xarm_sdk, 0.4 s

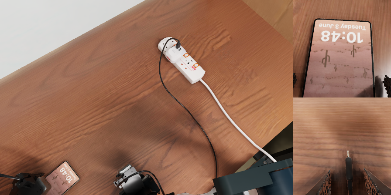R 222 13 14, 71 6 -71, 9 -100 0, 38. L 341 218 17, 8 -67 -74, -99 -12 1, 102. Camera 151 -1 781, 31 -23 -92, -59 -80 0
right.set_servo_cartesian([222.0, 12.7, 13.7, 179.9, -45.1, 5.1])
right.set_gripper_position(317)
left.set_servo_cartesian([340.6, 218.2, 17.4, 179.3, -42.3, -82.4])
left.set_gripper_position(847)

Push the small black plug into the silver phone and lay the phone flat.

right.set_servo_cartesian([221.1, 8.7, 7.8, 178.3, -44.2, 6.2])
right.set_gripper_position(306)
left.set_servo_cartesian([339.4, 215.8, 13.2, 178.9, -45.1, -82.1])
left.set_gripper_position(850)
